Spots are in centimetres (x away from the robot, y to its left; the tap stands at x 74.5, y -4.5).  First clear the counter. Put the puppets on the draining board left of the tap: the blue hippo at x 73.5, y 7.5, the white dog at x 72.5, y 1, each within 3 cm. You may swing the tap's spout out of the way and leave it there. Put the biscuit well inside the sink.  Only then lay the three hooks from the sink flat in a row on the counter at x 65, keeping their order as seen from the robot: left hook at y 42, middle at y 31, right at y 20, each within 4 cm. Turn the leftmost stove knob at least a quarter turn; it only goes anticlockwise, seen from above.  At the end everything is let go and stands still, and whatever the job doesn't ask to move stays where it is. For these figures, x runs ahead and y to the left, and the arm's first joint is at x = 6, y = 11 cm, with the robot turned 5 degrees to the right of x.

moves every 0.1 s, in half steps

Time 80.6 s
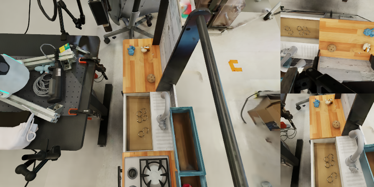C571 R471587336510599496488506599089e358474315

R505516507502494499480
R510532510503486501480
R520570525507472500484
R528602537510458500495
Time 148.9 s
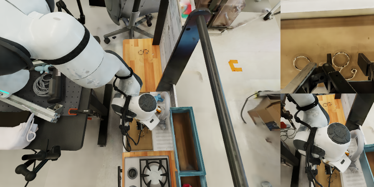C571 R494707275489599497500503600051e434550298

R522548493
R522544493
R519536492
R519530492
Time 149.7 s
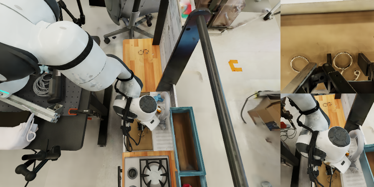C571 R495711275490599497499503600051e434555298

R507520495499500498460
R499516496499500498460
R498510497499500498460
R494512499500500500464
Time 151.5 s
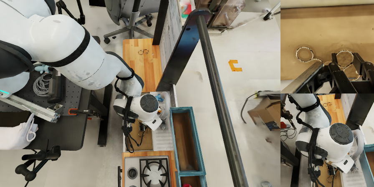C571 R498705274493600497499503600035e434550298

R487476506
R489482505
R491490504
R492498503
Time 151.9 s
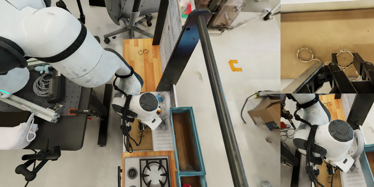C571 R496702275492600497499503600035e433547298

R496502501
R500504500
R503504498
R505504497
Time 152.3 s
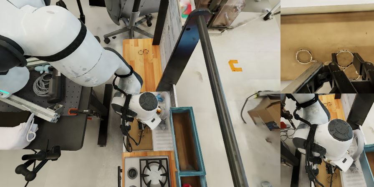C571 R496702275491600497499503600035e433547298

R505504497
R505502497
R505502497
R505502497
R505504497
R505504497
R503504498
R502506499
R502506499
R500506500
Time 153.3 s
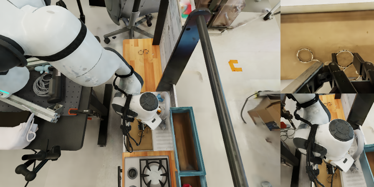C571 R496702275491600497499503600035e433547298

R500504500
hold
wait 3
R501482502
R501464504
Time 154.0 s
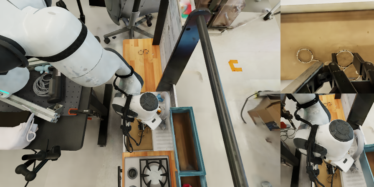C571 R496703275491600497499503600035e433546298

R485436517503512498490
R468412531508522497490
R446390552513536498490
R430378572518542498490
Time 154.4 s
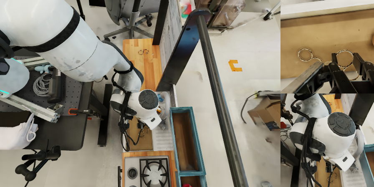C571 R495694277492600500509501600035e432539299

R437384599517542496490
R447392621514540495490
R470414647507532495490
R488432666499524496490
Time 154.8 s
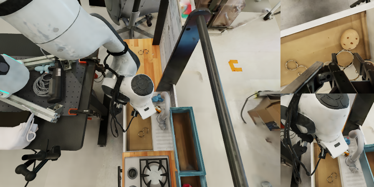C571 R492682294493600507526495596035e428525304

R504452679495518496490
R515468681492516496490
R517480673491516494490
R518490665492518491490
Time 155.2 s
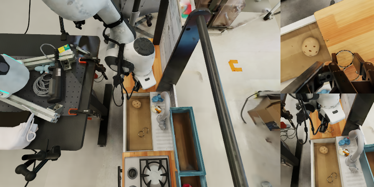C571 R494678323495600504532498595035e427522321

R518498657492518488490
R519510655493518486490
R516520640493516486490
R513526629495516486490
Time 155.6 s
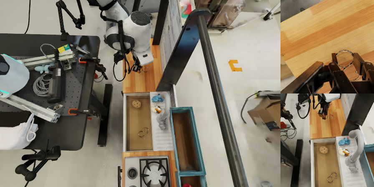C571 R496678349500600500538500593035e424524337

R513528600497514488490
R514528577498512489490
R514536541499510491490
R514544517501508494490
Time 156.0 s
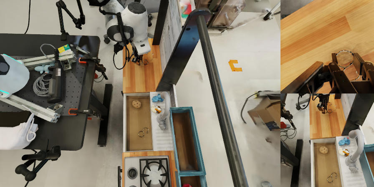C571 R496682362503600498541501591035e422529347

R514546500501506497490
R514542495501506497490
R512528497502506496490
R510516500502506496490
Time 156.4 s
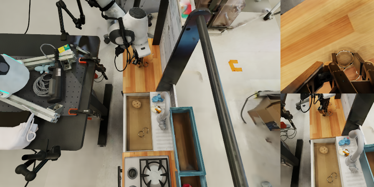C571 R497688361503600496542502591035e423534348

R508506502505504497490
R506504501503504498490
R504504499503504498516
R503504501503504498516
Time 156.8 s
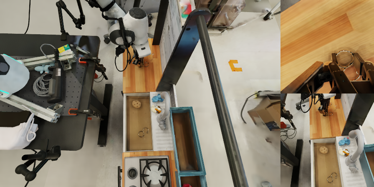C571 R497688361504600497542501591035e424535348

R503504501503504498516
R500504500503502498515
R499502503502502499506
R498500504
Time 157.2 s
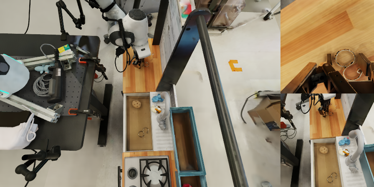C571 R498688361505600497544500590051e424535347

R498500504
R497500502
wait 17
R496482501
R496464501
R494450485501496502500
R496436469499494503500
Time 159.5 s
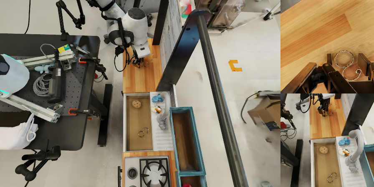C571 R497686361505600498544500590051e424533346

R494436431499486506500
R490442397498480508500
R487448361499472513500
R486452338500468514500
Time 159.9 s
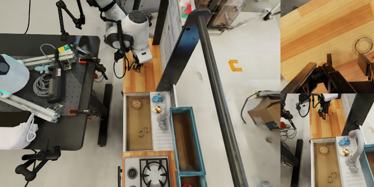C571 R497681347502600498537501593051e424527339

R485458326500466514500
R485462326501466512500
R486472330501464509500
R486480335503462508500
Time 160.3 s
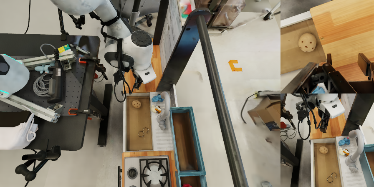C571 R495679320497600499523502597051e427523322

R489488335503460508500
R492494333502460506500
R500504333502462506500
R506514336502462506500
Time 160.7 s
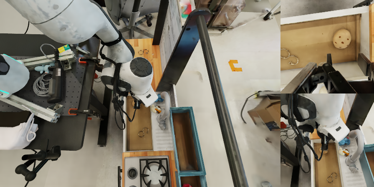C571 R492679295495600500507501600050e428523306

R519530337502460506500
R530546339501460504500
R538560350501462504500
R543570361499464506500
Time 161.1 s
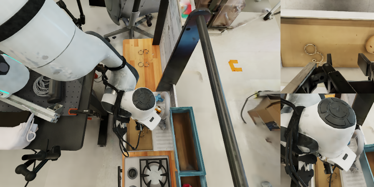C571 R493684272493600500490499599050e428529293

R545568385498468504500
R545564403498470504500
R541550428497476502500
R538538445497480502500
